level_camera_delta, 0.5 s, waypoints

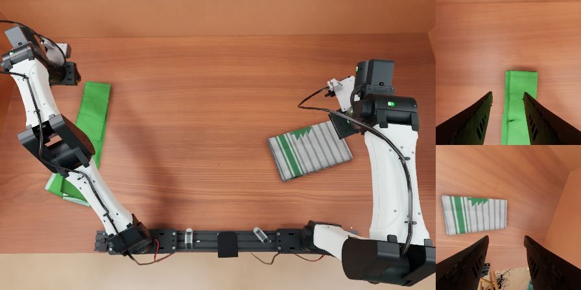R 333 651 287, 28 90 33, 88 -38 29, 58. L -489 767 493, -5 91 41, 100 5 2, 44. Camera 890, -1 95 32, 100 1 0

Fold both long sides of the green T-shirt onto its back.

R500500500500500500501 L500509507499499501499
